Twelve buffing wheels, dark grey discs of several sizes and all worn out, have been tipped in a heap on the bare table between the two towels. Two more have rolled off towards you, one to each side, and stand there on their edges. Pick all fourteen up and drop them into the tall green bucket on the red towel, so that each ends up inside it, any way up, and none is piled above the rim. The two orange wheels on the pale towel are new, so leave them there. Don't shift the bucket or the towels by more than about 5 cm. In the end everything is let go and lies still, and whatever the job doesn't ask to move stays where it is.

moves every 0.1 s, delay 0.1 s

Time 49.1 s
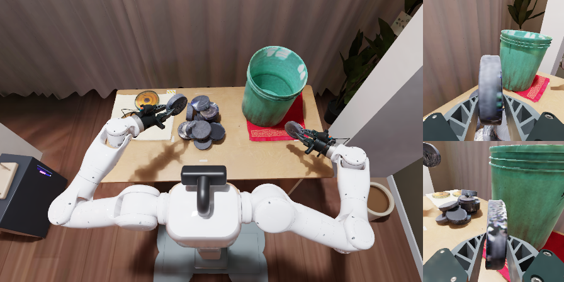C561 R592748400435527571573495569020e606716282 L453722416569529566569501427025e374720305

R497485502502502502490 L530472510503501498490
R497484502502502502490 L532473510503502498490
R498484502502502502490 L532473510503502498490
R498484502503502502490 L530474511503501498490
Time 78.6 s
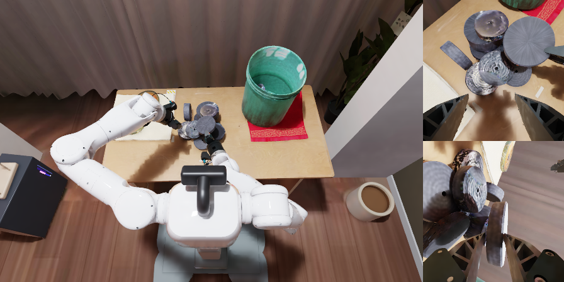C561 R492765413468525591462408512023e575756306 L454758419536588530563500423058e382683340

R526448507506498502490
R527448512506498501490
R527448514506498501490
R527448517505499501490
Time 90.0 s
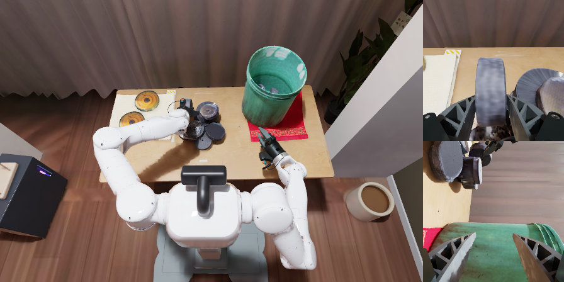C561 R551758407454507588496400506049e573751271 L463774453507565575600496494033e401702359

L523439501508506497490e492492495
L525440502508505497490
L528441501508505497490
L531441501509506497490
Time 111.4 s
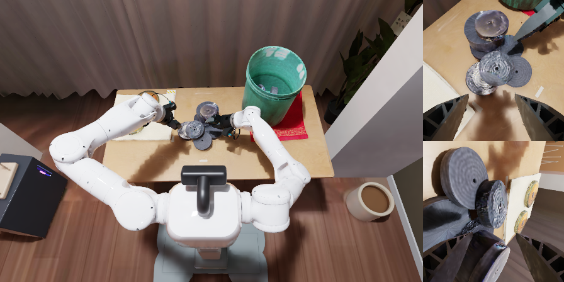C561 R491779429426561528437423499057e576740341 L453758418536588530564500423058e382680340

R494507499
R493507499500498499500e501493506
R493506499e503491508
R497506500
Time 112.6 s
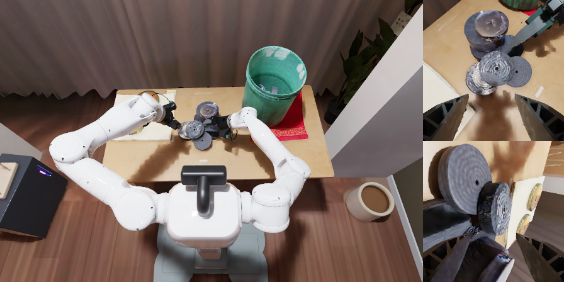C561 R488783429426561527436423497057e576738344 L453758418536588530564500423058e382680340

R494508501
R488514502501501501500
R489509501
R489508500
R489508503500501501500e494498506
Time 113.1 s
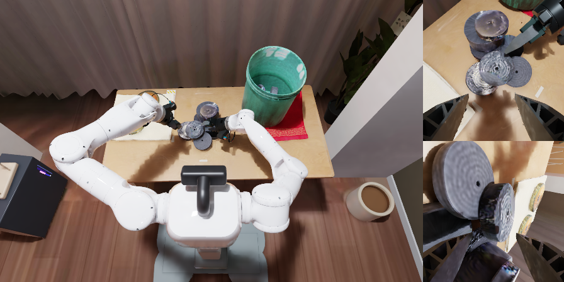C561 R485787430426561528436423497057e574739344 L453758418536588530564500423058e382680340

R487508503e494498506
R492505502
R493503503
R493503503
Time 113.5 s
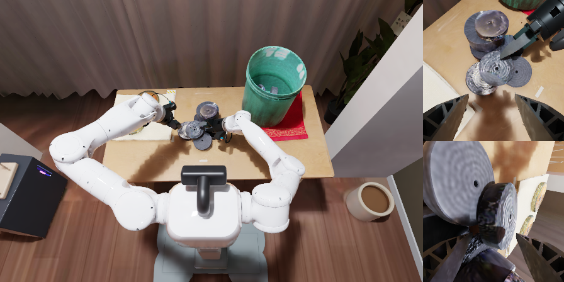C561 R482790431425560528437423497057e571739346 L453758418536588530564500423058e382680340

R493503503
R493503502
R494502502
R495502502501500500460
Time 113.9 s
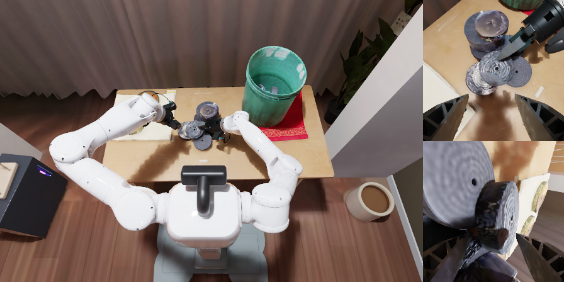C561 R480792431425560528437423497057e569739347 L453758418536588530564500423058e382680340

R495501502501500500460
R496500501500500500460e501496504
R498501500500500500465e502496503
R501502500500500499466
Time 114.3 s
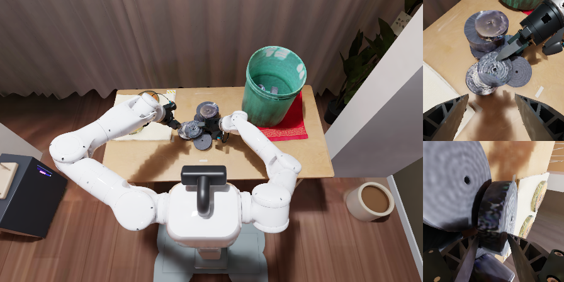C561 R478791432425560529437422497033e568739348 L453758418536588530564500423058e382680340

R502502500500500499467
R502502500500500499467
R502503500
R502502500
R502502499
R502502499
R502502500
R501502500
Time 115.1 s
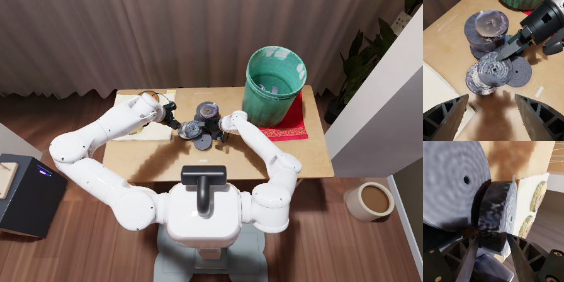C561 R478791432425560529437422497033e569738348 L453758418536588530564500423058e382680340

R501502500
R501502500
R502490497
R503479495
R506462491501503502490
R506449488502506504469
R511442488503506505473
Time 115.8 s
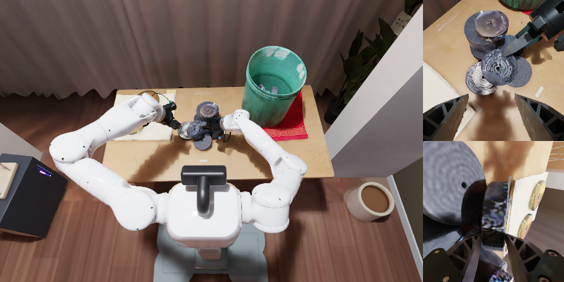C561 R481784429428562531435424500026e575737346 L453758418536588530564500423058e382680340

R514439490504506505474
R519439495504506504474
R520439497504506504490
R523439503504507504490
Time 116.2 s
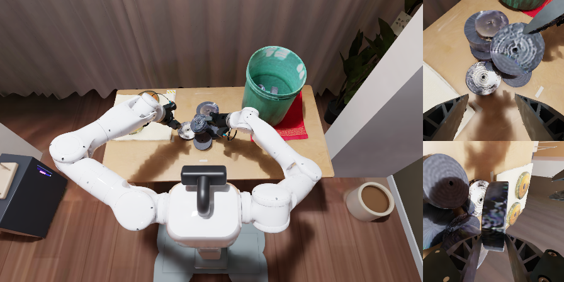C561 R489763425429559539438422505026e586732340 L453758418536588530564500423058e382680340

R524439505504507504490
R526441509504507504490
R527442510505506504490
R529443513505507504490
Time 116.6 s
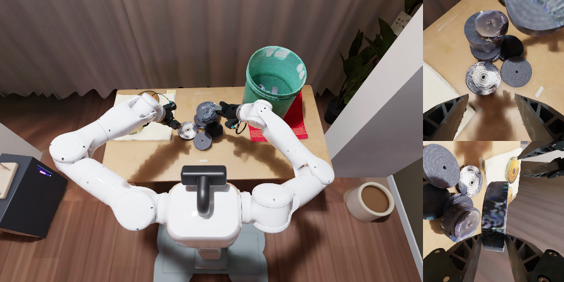C561 R501743427432555548441420509026e593725337 L453758418536588530564500423058e382680340

R530445514505507504490
R531446515505507505490
R532447517505508505490
R534450519505509504490e504491500
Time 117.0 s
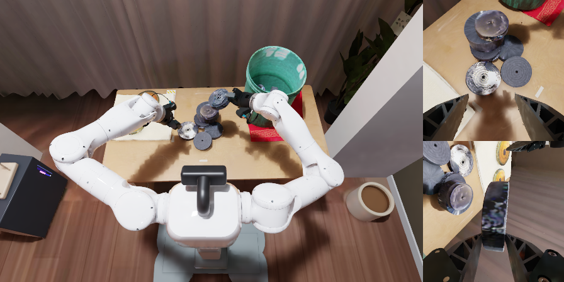C561 R517723434437550559446417513026e598719335 L453758418536588530564500423058e382680340

R535451520505508504490e502493501
R531456519505507505490
R529461518505506505490
R525468516504505505490
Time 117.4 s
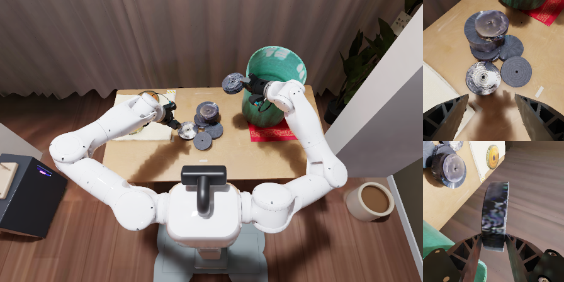C561 R530711441442546567450415515026e599716335 L453758418536588530564500423058e382680340

R523471515504505504490
R522474514504505504490
R522475514504504504490
R523477515504504503490
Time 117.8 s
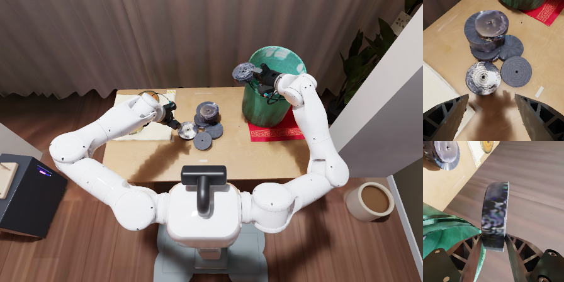C561 R541704447447543573454413517026e600714335 L453758418536588530564500423058e382680340

R524478515504504503490
R511482508504502503490
R509486508504502503490
R511487509504502503490
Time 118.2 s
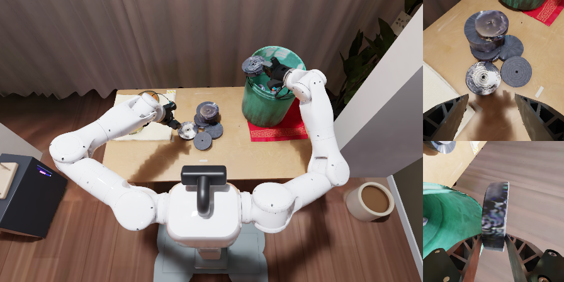C561 R551700452451540577456412518026e600712336 L453758418536588530564500423058e382680340

R513488509503502503490
R504488505503500503490
R502489504503500503490
R502490505503500503490
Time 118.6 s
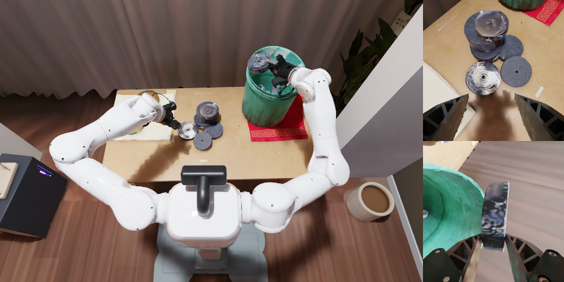C561 R557700456453539579458411519026e600712336 L453758418536588530564500423058e382680340

R503491505503500502490
R501491503503500502490
R500490503503500502490
R501491503503500502490
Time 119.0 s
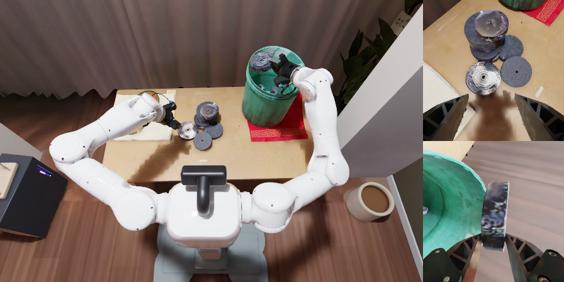C561 R560700457454538581459411519026e599712336 L453758418536588530564500423058e382680340

R501491503503500503490
R500491502502499503490
R498491501502499502531
R495489500503499502531
